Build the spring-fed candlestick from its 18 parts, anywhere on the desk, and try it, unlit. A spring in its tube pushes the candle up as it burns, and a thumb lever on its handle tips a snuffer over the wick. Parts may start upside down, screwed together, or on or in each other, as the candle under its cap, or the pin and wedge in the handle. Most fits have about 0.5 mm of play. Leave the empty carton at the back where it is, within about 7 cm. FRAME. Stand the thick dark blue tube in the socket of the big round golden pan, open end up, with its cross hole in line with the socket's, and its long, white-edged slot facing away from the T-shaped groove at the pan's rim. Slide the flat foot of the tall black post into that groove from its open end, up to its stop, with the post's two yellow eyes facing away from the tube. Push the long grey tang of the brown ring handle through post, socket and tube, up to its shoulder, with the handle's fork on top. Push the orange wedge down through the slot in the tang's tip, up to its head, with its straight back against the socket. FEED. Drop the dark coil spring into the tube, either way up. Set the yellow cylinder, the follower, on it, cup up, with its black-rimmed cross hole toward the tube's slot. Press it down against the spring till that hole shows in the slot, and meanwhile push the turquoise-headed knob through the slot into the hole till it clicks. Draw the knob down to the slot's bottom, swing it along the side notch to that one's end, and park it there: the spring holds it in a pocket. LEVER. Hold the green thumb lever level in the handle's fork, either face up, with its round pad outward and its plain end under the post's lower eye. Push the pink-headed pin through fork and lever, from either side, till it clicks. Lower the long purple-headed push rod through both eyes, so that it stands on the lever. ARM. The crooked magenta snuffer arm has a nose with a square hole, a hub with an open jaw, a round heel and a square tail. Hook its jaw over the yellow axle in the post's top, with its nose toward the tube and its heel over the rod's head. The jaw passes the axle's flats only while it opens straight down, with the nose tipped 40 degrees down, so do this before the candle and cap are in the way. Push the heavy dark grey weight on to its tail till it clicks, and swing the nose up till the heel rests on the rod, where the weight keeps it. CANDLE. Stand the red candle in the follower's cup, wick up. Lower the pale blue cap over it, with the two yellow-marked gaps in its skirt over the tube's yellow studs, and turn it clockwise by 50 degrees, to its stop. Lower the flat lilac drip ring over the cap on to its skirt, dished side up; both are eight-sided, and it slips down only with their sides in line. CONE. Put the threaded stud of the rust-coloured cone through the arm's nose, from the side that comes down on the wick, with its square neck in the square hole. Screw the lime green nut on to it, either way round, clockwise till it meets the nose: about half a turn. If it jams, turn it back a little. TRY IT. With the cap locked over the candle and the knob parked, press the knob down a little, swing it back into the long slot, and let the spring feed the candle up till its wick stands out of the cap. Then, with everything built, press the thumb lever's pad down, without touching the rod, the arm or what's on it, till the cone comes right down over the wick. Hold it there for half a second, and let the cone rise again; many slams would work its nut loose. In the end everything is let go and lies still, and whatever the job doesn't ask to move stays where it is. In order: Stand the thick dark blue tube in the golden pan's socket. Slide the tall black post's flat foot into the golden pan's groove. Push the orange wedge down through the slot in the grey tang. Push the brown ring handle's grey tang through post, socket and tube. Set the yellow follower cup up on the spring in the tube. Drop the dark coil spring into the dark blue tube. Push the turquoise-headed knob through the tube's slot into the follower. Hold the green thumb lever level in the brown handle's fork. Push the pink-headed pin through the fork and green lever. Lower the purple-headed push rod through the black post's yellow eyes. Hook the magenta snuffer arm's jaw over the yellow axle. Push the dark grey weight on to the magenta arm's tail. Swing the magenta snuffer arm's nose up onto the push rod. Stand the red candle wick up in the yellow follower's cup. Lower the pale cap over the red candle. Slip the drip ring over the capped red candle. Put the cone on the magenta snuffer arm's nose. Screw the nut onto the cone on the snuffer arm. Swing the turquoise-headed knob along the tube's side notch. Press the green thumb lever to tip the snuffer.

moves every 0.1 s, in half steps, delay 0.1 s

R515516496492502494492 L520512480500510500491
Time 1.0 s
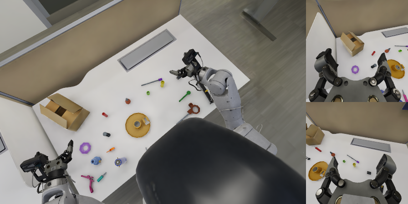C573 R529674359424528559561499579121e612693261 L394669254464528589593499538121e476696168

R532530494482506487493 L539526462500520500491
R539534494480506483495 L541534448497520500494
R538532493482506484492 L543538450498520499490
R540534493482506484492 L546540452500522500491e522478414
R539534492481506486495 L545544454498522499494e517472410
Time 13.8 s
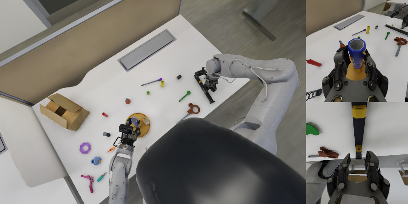C573 R597741341510596474591501542045e618624311 L476713289522523595597500478039e462688150

L500516500
L500516500
L500516500
L500516500
L500516500
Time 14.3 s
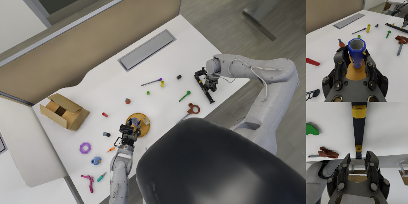C573 R597741341510596474591501542045e618624311 L476717288522522595597500478039e462689151

L502516501
L502516501
L500514500
L500508500
L500506500
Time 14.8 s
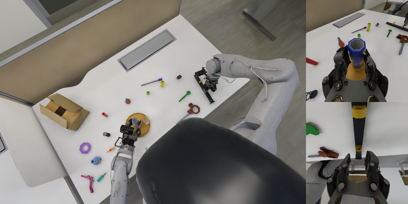C573 R597741341510596474591501542045e618624311 L476719289522522595597500478039e463689151

L500506500
L500506500
L500506500
L500506500
L500506500
L500506500
R502514497 L500506500
R503526492 L500506500
R504526491 L500506500
R505522494 L500506500
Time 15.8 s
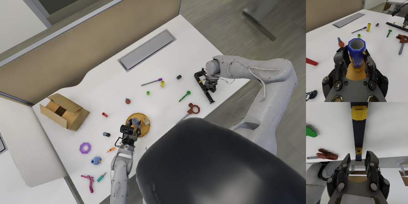C573 R597745341510596474591502542045e617625312 L476719289522522595597500477039e463689151

R504518495 L500506500
R505516494 L500506500
R504516495500500497500 L500506500
R502516497 L500506500
R502510497 L500506500
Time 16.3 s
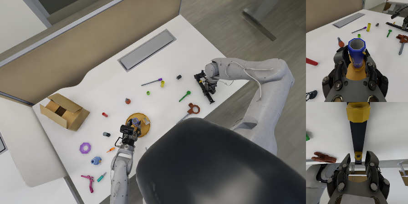C573 R598749340511596474591501542045e615627313 L476719289522522595597500477039e463689151

R502508497 L500506500
R501508498 L500506500
R501506498500500500462 L500506500
R501502498500500500462 L500506500
R500500500500500500474 L500506500
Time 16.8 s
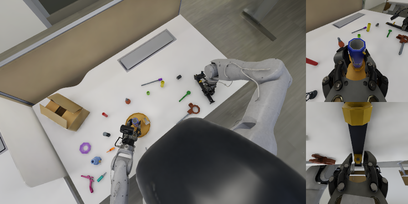C573 R598751339511596474591500542023e614628313 L476719289522522595597500477039e463689151

R500500500500500500485 L500506500
R498500499500500500485 L500506500
R498500499500500500485 L500506500
L500506500
L500506500
L500506500
L500506500
L500506500
L500506500
L500506500
L500506500
R500462500 L500506500
R500424500 L500506500
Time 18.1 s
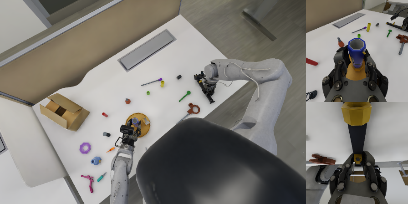C573 R599748339513596474591500542023e617627312 L476719289522522595597500477039e463689151

R496404505 L500506500
R492402507 L500506500
R485412504502500507490 L500506500
R479422502504498511490 L500506500
R462448491506492519490 L500506500
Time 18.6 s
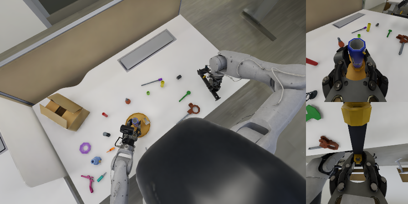C573 R599726338512596474590500544023e628622303 L476719289522522595597500477039e463689151

R440470483508486526490 L500506500
R432486474510482530490e504452488 L500506500
R439492471511478528490 L500506500
R469496482506486515490 L500506500
R466498479506488515490 L500506500
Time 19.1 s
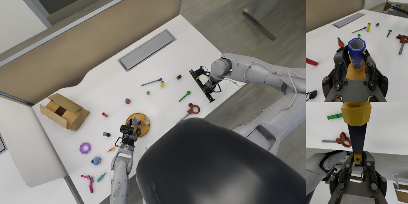C573 R584723332493598481581516557023e633617297 L476719289522522595597500477039e463689151

R446502475508482523490 L500506500
R465500476504486515490 L500506500
R466500479505488516490 L500506500
R449500474509482524490 L500506500
R465500476505486516490 L500506500
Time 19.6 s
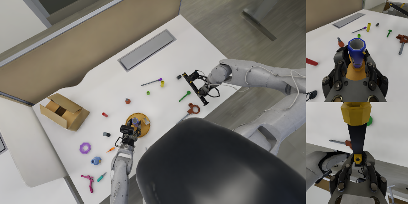C573 R571723326477596486568527569023e633614296 L476719289522522595597500477039e463689151

R464500478505486516490 L500506500
R446502475509482524490 L500506500
R462502477505488516490 L500506500
R464502475502486517490 L500506500
R446502472506480525490 L500506500
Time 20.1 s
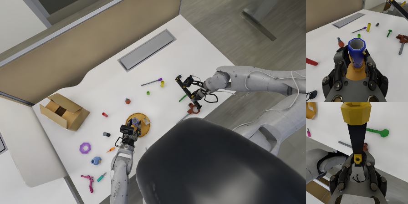C573 R561724321463592487553532578023e634614295 L476719289522522595597500477039e463689151

R461502476504488518490 L500506500
R461502476504488518490 L500506500
R446502472509482524490 L500506500
R459504474504486518490 L500506500
R460504473502486517490 L500506500
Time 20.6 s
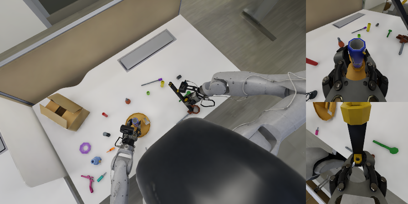C573 R549724314449585486535536586023e635619296 L476719289522522595597500477039e463689151

R446504472508482523490 L500506500
R460502477504488518490 L500506500
R460504473503488520490 L500506500
R447504470506482525490 L500506500
R461504476502488517490 L500506500
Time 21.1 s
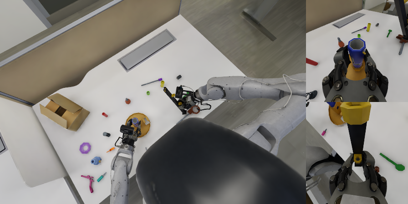C573 R537724308436575482515535593023e635627296 L476719289522522595597500477039e463689151

R458504476504488518490 L500506500
R445502473508482526490 L500506500
R460502477504488518490 L500506500
R458504479504488518490 L500506500
R445504473506482525490 L500506500
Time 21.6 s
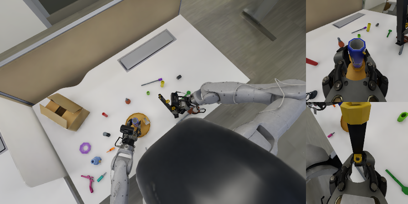C573 R527725302427565477497531595023e635639295 L476719289522522595597500477039e463689151

R458502479503488520490 L500506500
R454500481506488519490 L500506500
R445502473509482524490 L500506500
R456498479503490520490 L500506500
R456500479501490518490 L500506500
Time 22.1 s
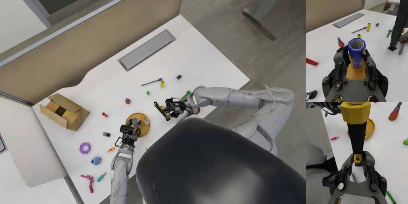C573 R515725295420551470480524595023e632654293 L476719289522522595597500477039e463689151

R444502471506482525490 L500506500
R456500479504488518490 L500506500
R456500479504488518490 L500506500
R446502475508482523490 L500506500
R457502478503488520490 L500506500
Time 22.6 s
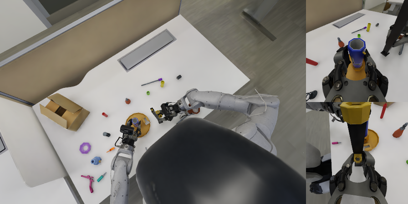C573 R504725289417539460462512592023e626667291 L476719289522522595597500477039e463689151

R462500484502490517490 L500506500
R463502482504488515490 L500506500
R462500481504490515490 L500506500
R468500486503492512490 L500506500
R476508492501494508490 L500506500
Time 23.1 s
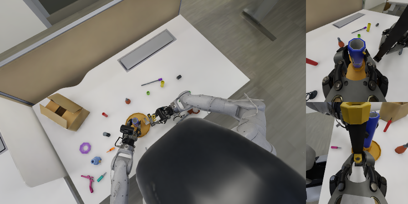C573 R496725284416529454453503588023e618676290 L476719289522522595597500477039e463689151

R483512500501496506490e478506513 L500506500
R487514500e481498518 L500506500
R489514504503498502490 L500506500
R489514504502498504490 L500506500
R489512502500498503490 L500506500
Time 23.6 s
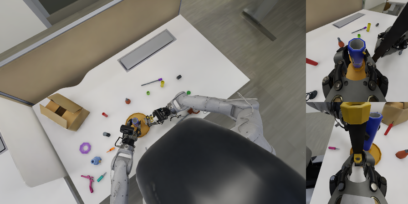C573 R492728284416526452450500587023e614678292 L476719289522522595597500477039e463689151

R490510500500498503490 L500506500
R494504501e490496513 L500506500
Re495492514 L500506500
L500506500
L500506500
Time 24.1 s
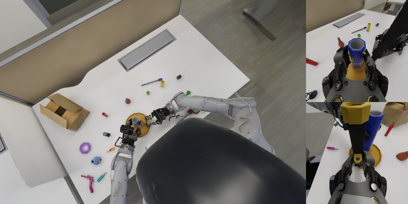C573 R491729284417525451449499586023e612678293 L476719289522522595597500477039e463689151

L500506500
L500506500
L500506500
L500506500
R500502500498500499490 L500506500
R500502500496502499490 L500506500
R499506502 L500506500
R496508505 L500506500
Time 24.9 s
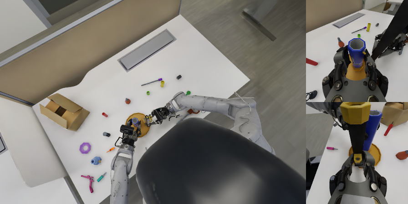C573 R491729285416525452450501587023e611678293 L476719289522522595597500477039e463689151

R494506508e489494514 L500506500
R492500511e490490517 L500506500
R492500514 L500506500
R492500514 L500506500
R490498513 L498506499
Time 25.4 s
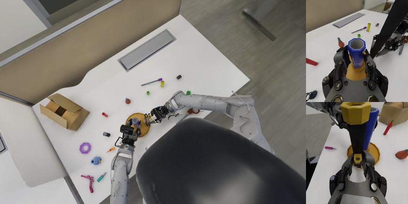C573 R490730287416525451450501587023e609677295 L476719289522522595597500477039e463689151

R489498514 L500506497
R491498516 L500506500
R491498516e488490516 L500506500
R490498517e487488520 L500506497
R491498518 L500506497
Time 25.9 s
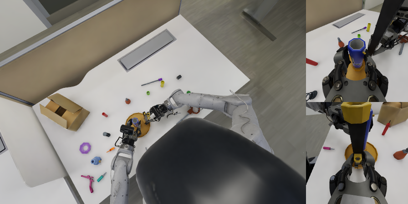C573 R488730290416525451450501586023e607677297 L476719289522522595597500477039e463689151

R491498516 L498506499
R492498514 L500506500
R493498512 L500506497
R494498511 L500506497
R496498509 L500506497
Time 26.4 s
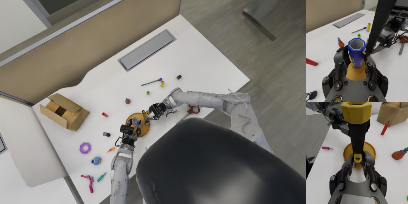C573 R487730291417525450449502586023e605677299 L476719289522522595597500477039e463689151

R496498509 L500506497
R496498509 L500506497
R496498509 L500506497
R496498509 L500506497
R496498509 L500506497
R499498504 L500506497
R501498498503500502490 L500506497
R501498498 L500506497
R499498504 L500506497
R496498509e492490514 L500506497
R493498512e488488516 L500506497
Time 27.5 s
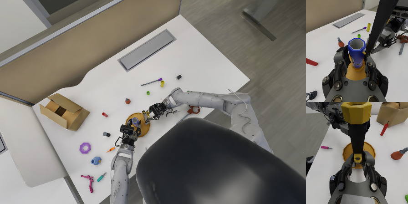C573 R487730291417524450449500586023e605676299 L476719289522522595597500477039e463689151

R494498511 L500506497
R496498505 L500506497
R498498503 L500506497
R498498503 L500506497
R498498503 L500506497
R498498503 L500506497
R498498503 L500506497
L500506497
L500506497
L500506497497500500514
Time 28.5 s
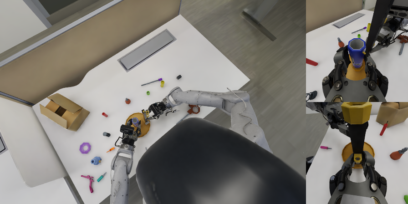C573 R486730292417525450449500586023e604675301 L476719289522522595597500477039e463689151

L500506497497500500514
L501502498500500500511
L502494501
hold
hold
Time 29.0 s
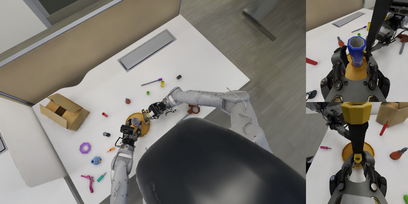C573 R486730293417525451449500586023e604675301 L476721289522523595597500477052e462688150

hold
L492492471499500502500
L483488442
L484490448497500500500
L480498457490504507500
L472500457482508514500
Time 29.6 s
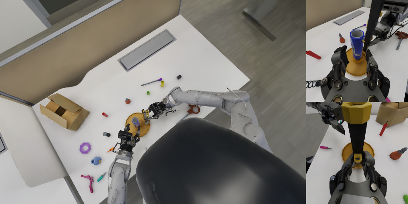C573 R486730293417525451449500586023e604675301 L473720279523527594597501476052e459684143

Re496488512 L463504462477510520500
Re498486513 L463506470475512524500
R492500507500490500490 L464506475475512524500
R482502517498480499490 L464504478475512524500
R472502524500478500490 L467506480473512522495
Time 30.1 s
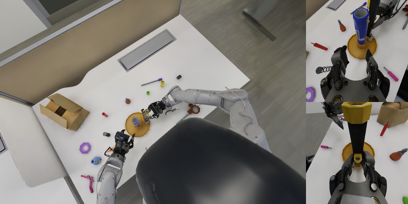C573 R485730294420524445443501582023e598674303 L464723270524554581593512465052e449677141

R468500523502480501490 L467504480473512522495
R468502523501480498490e417480530 L469504482475512524495
R468502523501480498490e409472531 L472506484475512524500e478498526
R478502516504488498490 L475506484473512522500e480504530
R491502506 L475504486474512521500
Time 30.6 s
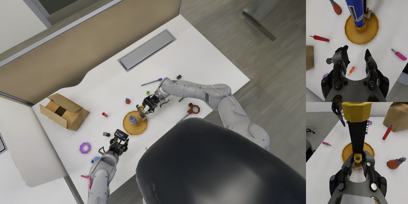C573 R479730299430524433431501572023e582672308 L456727263517577561585519452046e442675146

L477504488476512522500
Re491478516 L477506488475512524500
Re490474517 L480508487473512522495
R504502501 L480508490473512522495
R503502502 L482508491473512522500
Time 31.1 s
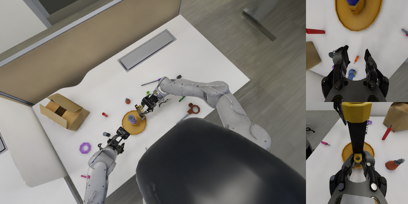C573 R478730299430525433431501572023e579669310 L450730258505592538575522438042e437675157

L484508491474512521500
Re490478513 L484508491474512521500e469486557
Re489476514 L484510491473514522500e455466564
L482508491472514524495
L482508491472512524500
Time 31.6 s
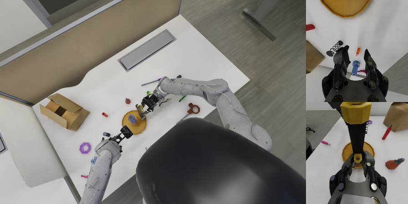C573 R479730299430525433431501572023e578666312 L447734254490599514565517426040e429670172

L476508492471514526500e435396603
L473508492471514526500
Re487480510 L474506495472514527500
Re486478512 L481506496472514527500e498416616
L482508497472514527500e513424615
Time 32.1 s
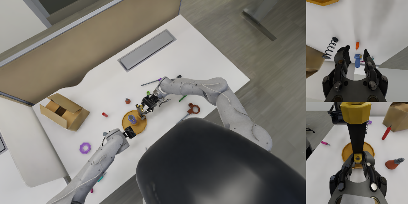C573 R479730299430525433431501572023e577665312 L444737250471595490554507416037e420651196

L481508498474514525500
L484512498482508517495
L487512500493504510495e514474541
Re488484509 L491512498e510470530
Re487482508 L490508500498504503500
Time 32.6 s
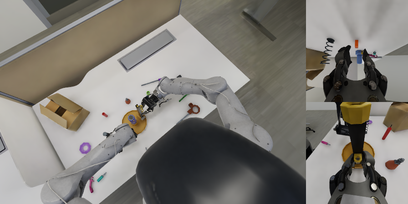C573 R479730299430524433431501573023e576663313 L441740249458589480548502412032e424641213

L488510499495502504500
L493512500e514482525
L497510498e513474530
L493500502
L495498504
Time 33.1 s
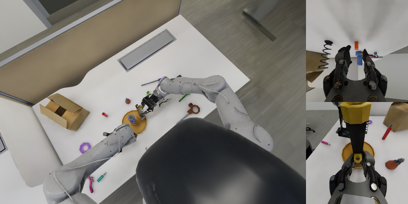C573 R479730299430525433431501572023e575662314 L439743248457587478547501412032e426637217

hold
hold
hold
hold
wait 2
R500500500500500500514
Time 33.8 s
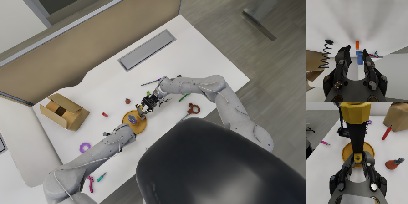C573 R479730299430525433431501572023e575662314 L439742249457588478547501412032e426637218

R500500500500500500514
R500500500500500500511
hold
hold
hold
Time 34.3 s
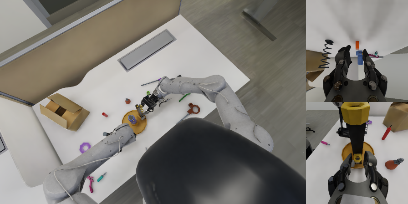C573 R478730299430525433431501572035e576661314 L439742249457588478547501412032e427637218

hold
R523494520 L495512496
R544486538500502497500 L489524492
R543488542 L490524490e511492516
R543492532501508488500 L488526489e513488520
R548496526500512480500 L479526492
R553498523498516473500e559452515 L482522491
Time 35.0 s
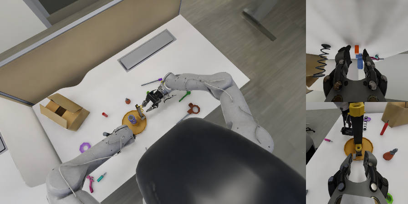C573 R488729307429531436435506576035e584656316 L436748247457588478547501412032e428636220

R550500517497520470500e556448512 L493514492
R550502513500518467500 L498506496499500502468e511492516
R550500513498518469500 L500504497499500502468e511486518
R548500513498520469500 L496500502499502502481
R549502512498520469500 L497500500500500500489
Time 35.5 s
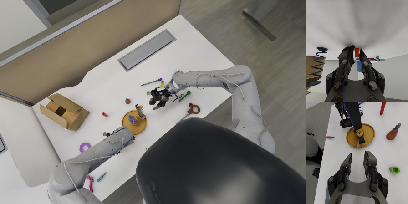C573 R500730310431550448454525585035e597645318 L435750246456587478547501412013e429636222

R549500512498520469500 L500500500500500500489
R549500512498520469500 L500498500500500500489
R549500512498520469500 Le509486512
R546500512498520469500 Le509484514
R546500512498518469500
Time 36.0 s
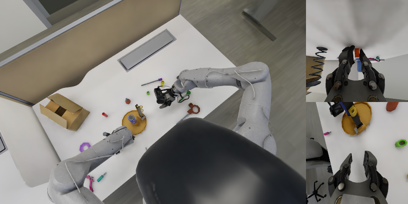C573 R512732313440569459480536591035e606638316 L435750246456587478547501412013e430634223

R544500511498518469500
R544500511498520469500
R546500509498520469500
R546500509498520469500
R544500511498520469500
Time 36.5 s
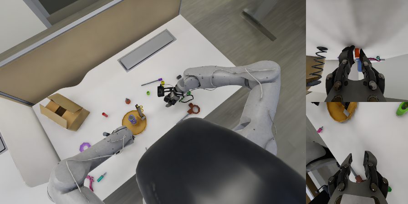C573 R524733316457584468508539592035e611633315 L435750246457587477547501412013e430634224

R544500511498520469505 Le509490512
R544502511498518469505 Le509490512
R546502509498518469500
R544502508498520469500e503504500
R542502507498520469500e499506502
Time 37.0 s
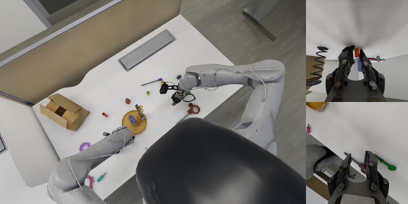C573 R537734319478594473536534587039e612631314 L435750246456587478547501412013e431632225

R542502507496520469500
R544504508496518469500
R543504512498518469500
R544504511500520467500
R544504511500520467500
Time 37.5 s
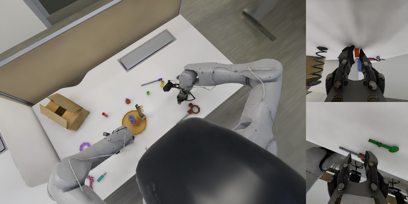C573 R549735321501596472560522577039e609631316 L435750246457587478547501412013e431632225

R544502511497518468500
R544504511497518468500
R540506510500518470500
R535506506499514474500 Le507494508
R528506503497510480500 Le507494508
